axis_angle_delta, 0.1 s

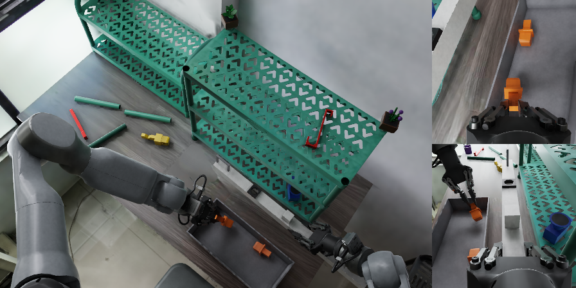R 528 -45 139, 4 76 -64, 100 -6 -1, 34. L 425 162 59, 32 -40 -86, -95 -21 -25, 17. Camera 155 -40 1320, 34 27 -90, 62 -79 0

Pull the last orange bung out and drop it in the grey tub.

right position: 0.0 0.0 0.0; rotation: -0.22 0.57 0.79 0.1; gripper: 0.0
left position: 0.2 0.3 0.0; rotation: 0.72 -0.46 0.52 0.4; gripper: 0.0
